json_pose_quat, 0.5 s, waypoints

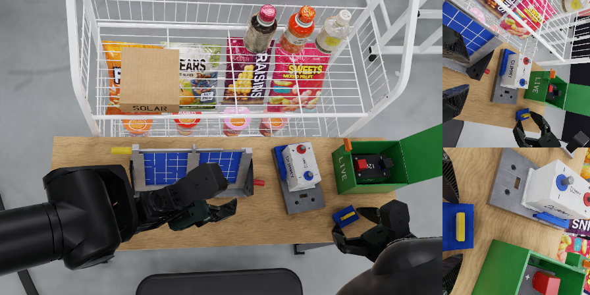R 262 -251 -82, 55 25 -79, 41 -91 -1, 78. L 295 68 78, 27 -70 -67, -93 -36 1, 32. Camera 133 204 854, 31 -15 -94, -5 -99 14
{"right": {"position": [0.262, -0.251, -0.082], "rotation": [0.071, -0.926, -0.197, -0.314], "gripper": 0.078}, "left": {"position": [0.295, 0.068, 0.078], "rotation": [0.233, 0.755, -0.513, 0.335], "gripper": 0.032}}

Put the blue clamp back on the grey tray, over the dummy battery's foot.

{"right": {"position": [0.261, -0.252, -0.084], "rotation": [0.066, -0.927, -0.198, -0.313], "gripper": 0.048}, "left": {"rotation": [0.233, 0.755, -0.514, 0.335]}}
